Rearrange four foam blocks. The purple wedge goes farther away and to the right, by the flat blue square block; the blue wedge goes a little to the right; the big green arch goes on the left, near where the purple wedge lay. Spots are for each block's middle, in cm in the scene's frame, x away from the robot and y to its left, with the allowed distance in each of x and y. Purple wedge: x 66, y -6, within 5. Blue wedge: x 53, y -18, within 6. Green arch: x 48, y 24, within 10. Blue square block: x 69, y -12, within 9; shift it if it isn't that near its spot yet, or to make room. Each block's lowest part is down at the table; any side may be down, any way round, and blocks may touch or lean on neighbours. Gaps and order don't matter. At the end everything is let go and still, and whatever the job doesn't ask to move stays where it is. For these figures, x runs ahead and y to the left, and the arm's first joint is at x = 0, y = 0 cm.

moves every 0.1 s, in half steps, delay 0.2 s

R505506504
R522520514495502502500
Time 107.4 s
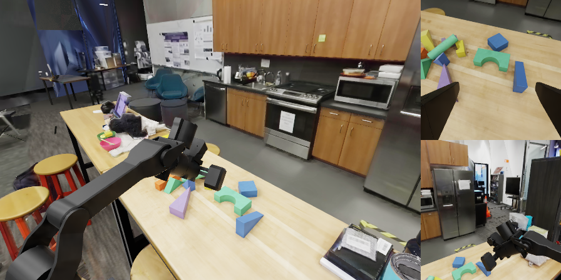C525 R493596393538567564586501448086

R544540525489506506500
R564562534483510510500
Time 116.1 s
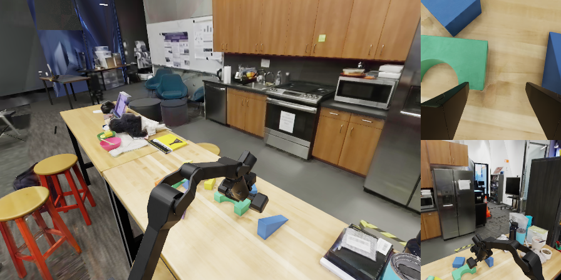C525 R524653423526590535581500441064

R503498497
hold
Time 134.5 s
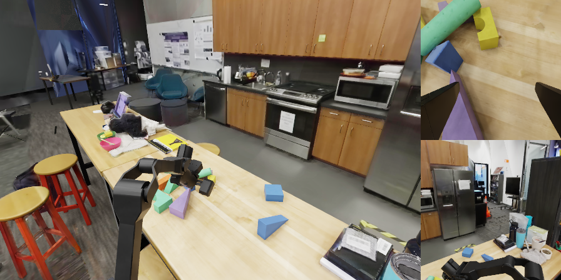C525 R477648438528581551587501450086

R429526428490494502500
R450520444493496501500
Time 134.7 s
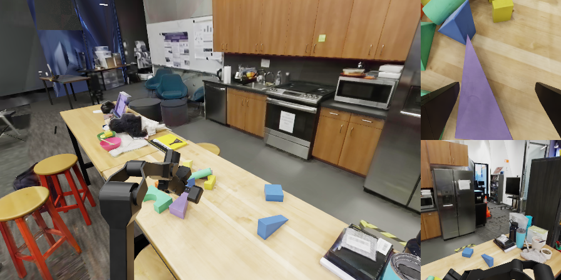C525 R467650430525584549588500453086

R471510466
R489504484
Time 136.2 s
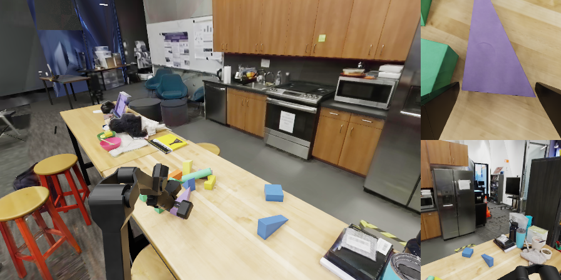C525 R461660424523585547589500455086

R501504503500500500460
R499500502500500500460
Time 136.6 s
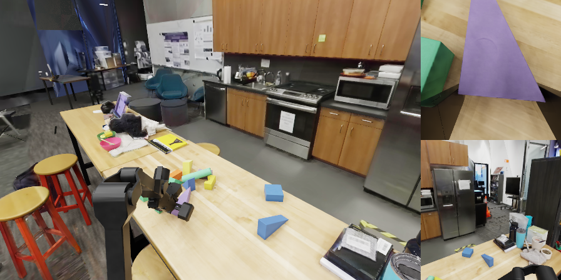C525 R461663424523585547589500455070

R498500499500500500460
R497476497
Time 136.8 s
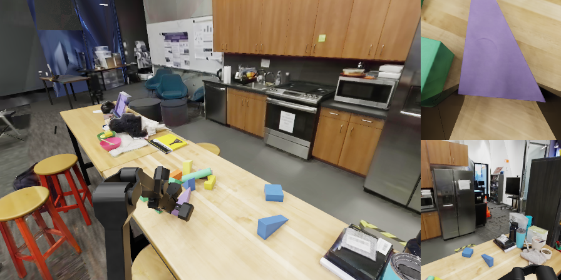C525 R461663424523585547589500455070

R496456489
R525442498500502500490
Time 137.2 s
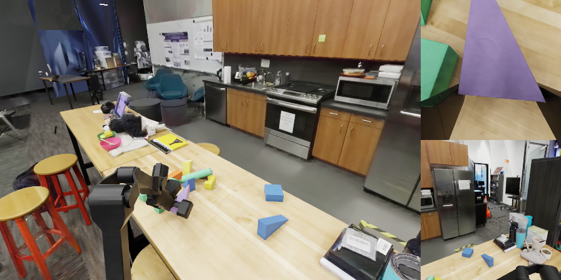C525 R462656423523586546589500455070

R570444510
R571442511501504498490
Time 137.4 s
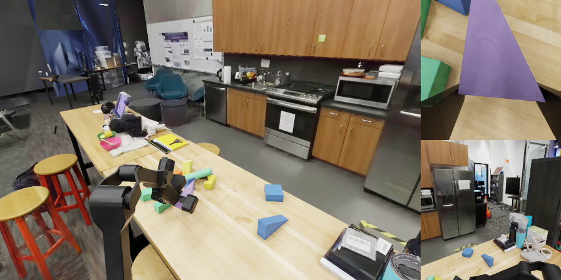C525 R472649425524586546588500453070

R570444510501504498490
R543466507
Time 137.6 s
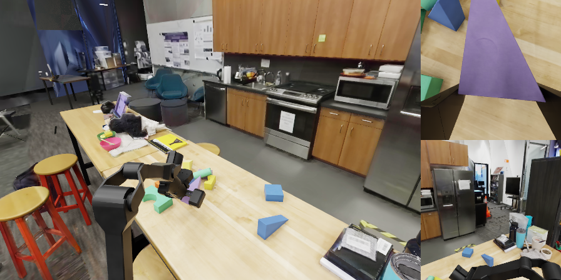C525 R477645426525585546588500452070

R512492503
hold
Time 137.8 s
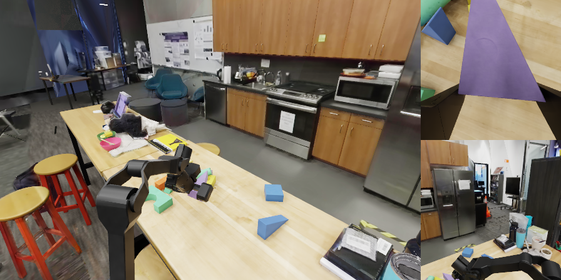C525 R483640426526585545587499451070

hold
hold
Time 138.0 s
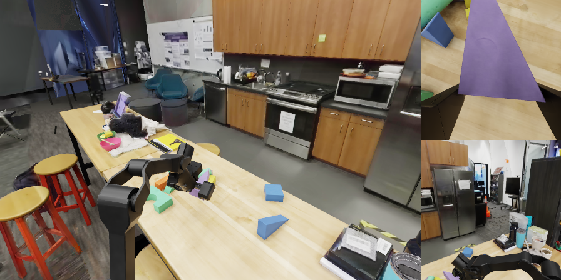C525 R482641427526585545587499451070

hold
hold
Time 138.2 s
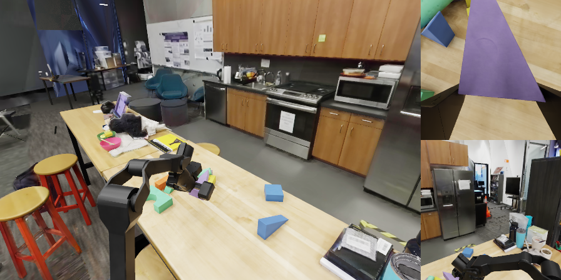C525 R482641427526585545587499451070

R511502505
R541506520500504500490
R582514537500508500490
R622522546500510500490
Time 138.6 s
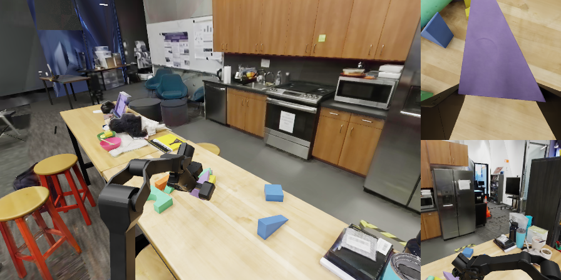C525 R485641428526585545587500450070

R649534542500510500490
R665544532501510498490
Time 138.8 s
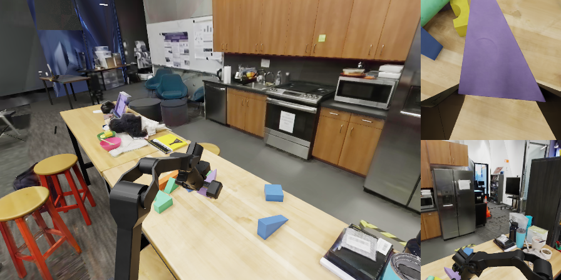C525 R497644433528586544585500447070

R663552516501510498490
R647552502501508498490
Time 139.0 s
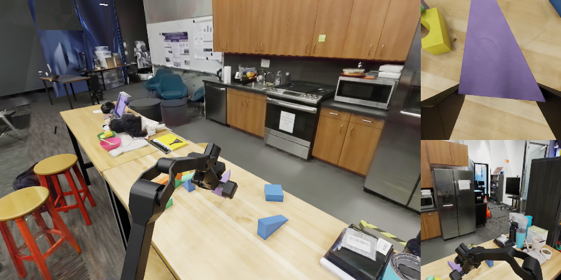C525 R513649436529585543583500444070

R619544492501506498490
R573526492
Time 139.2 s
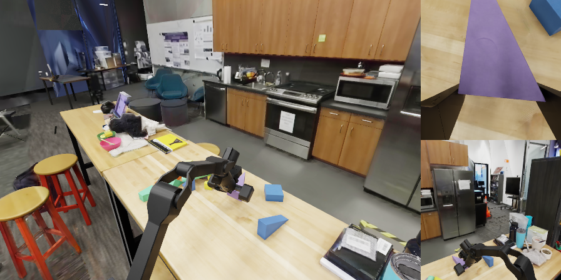C525 R529655436531585542581500441070

R527512498
R505500504
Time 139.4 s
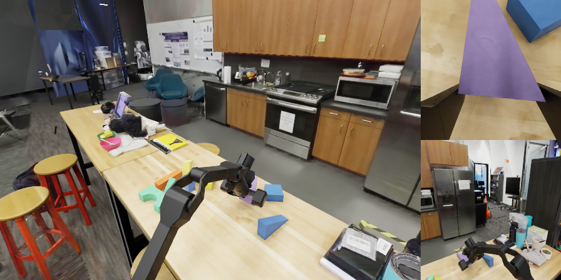C525 R538658435532585542580500440070

R498498504
hold
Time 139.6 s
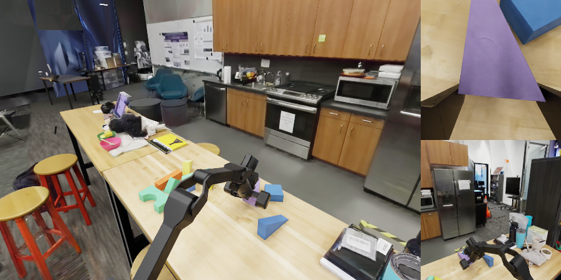C525 R538658435532585542580500440070

hold
hold
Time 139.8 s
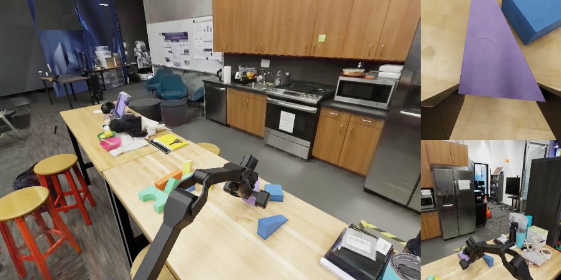C525 R538658435532585542580500440070

hold
R501512503500502500490
R504524506
R505524504
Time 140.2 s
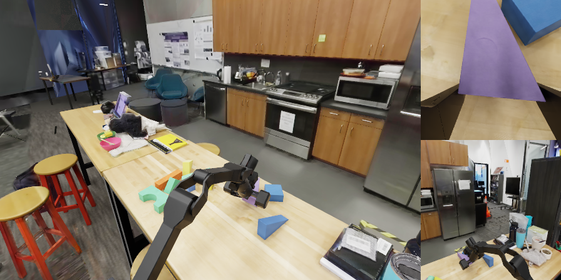C525 R538659436532585542580500440070

R503510503503500499516
R499502502503500499516
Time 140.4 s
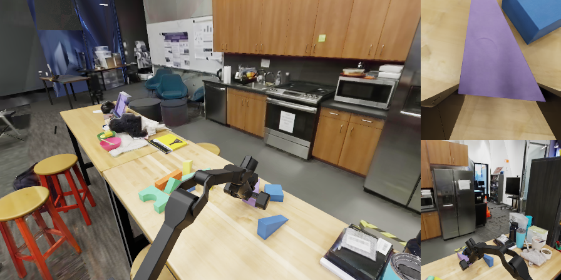C525 R538662436532585542580500440070

R499500502500500500516
hold
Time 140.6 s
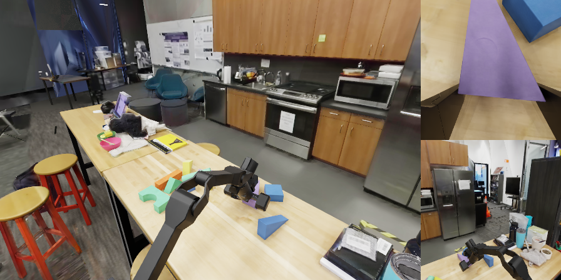C525 R538662436532585543580500440086

hold
hold
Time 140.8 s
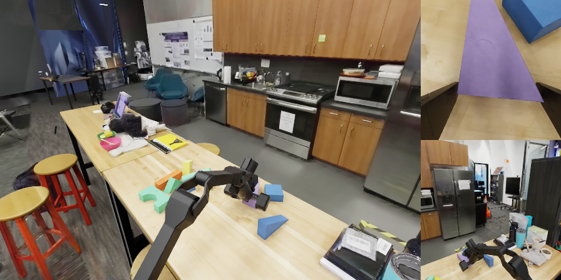C525 R538662436532585542580500440086

R493462491
R486424481
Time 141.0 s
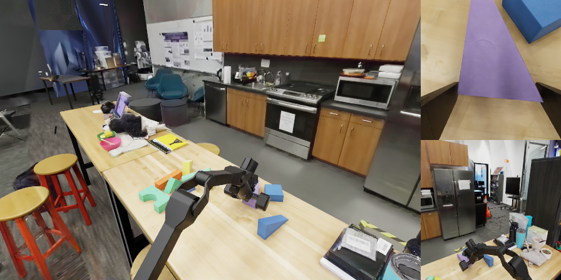C525 R538662436532585542580500440086

R482402475
R482402475
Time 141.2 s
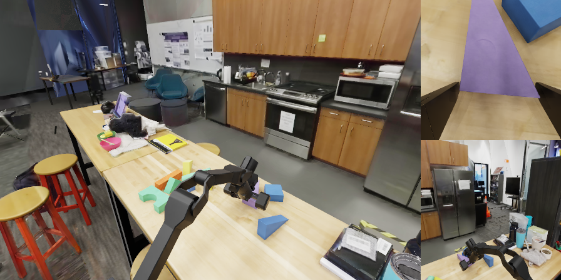C525 R537655435532585542580500440086

R481410474
R478408475
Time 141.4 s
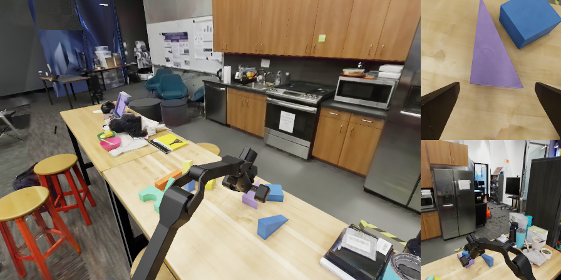C525 R535645432532585542580500440086

R487442486
R496482494
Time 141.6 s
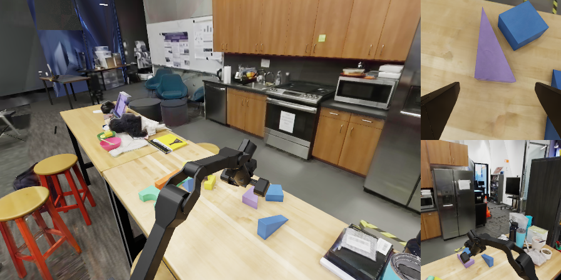C525 R533635430532585542580500440086

hold
hold
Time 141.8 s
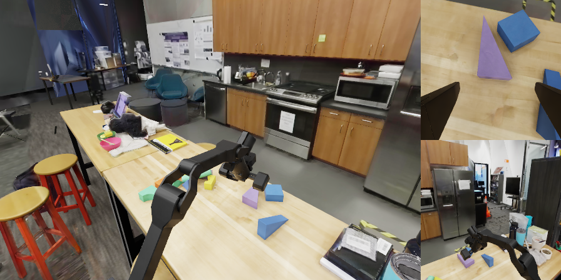C525 R533633430532585543580500440086

hold
hold
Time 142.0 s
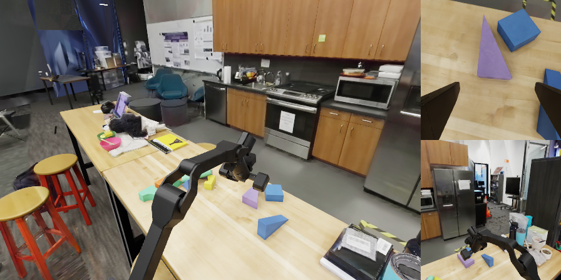C525 R533634430532585542580500440086

hold
hold
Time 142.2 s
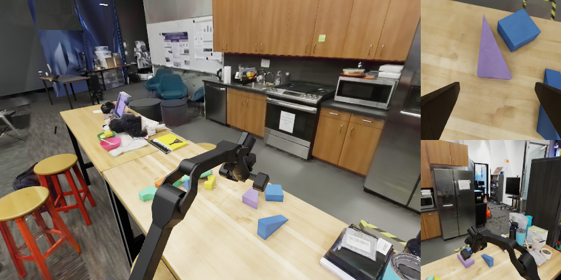C525 R533634430532585542580500440086

hold
hold
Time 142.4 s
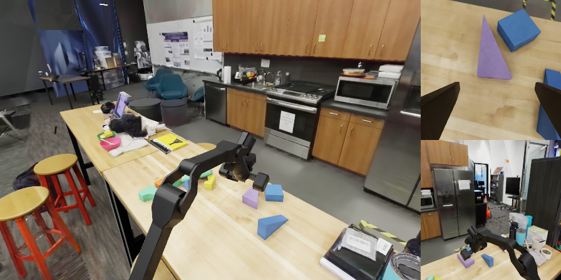C525 R533633430532585542580500440086

hold
hold
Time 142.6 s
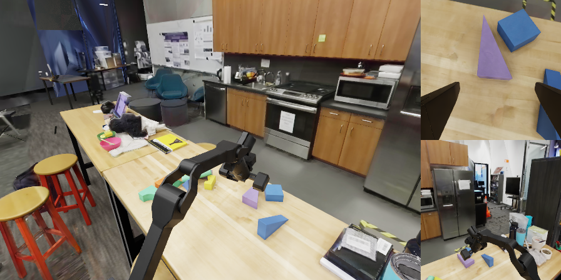C525 R533633430532585542580500440086

hold
hold
